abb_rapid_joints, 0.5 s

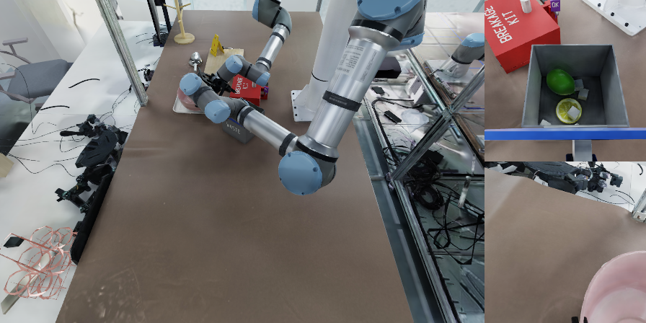R joints 27 -24 51 -55 71 49, 648 103 94, 67 10 -74, 30 -94 14, 5. L joints -57 -113 -95 -100 -156 78, 484 289 193, -31 -39 -87, -79 61 1, 15. Camera 377 1125 1005, 2 -58 -81, -100 -3 0
T_ROB_R: MoveAbsJ [27.5,-24.5,51.1,-55.4,71.0,48.5], vmax, fine, tool0;
T_ROB_R: g_MoveTo 5.1;
T_ROB_L: MoveAbsJ [-57.2,-113.4,-94.9,-99.7,-156.3,77.6], vmax, fine, tool0;
T_ROB_L: g_MoveTo 15.2;

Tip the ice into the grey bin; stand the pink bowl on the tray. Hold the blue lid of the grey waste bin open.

T_ROB_R: g_MoveTo 42.0;
T_ROB_L: g_MoveTo 0.0;
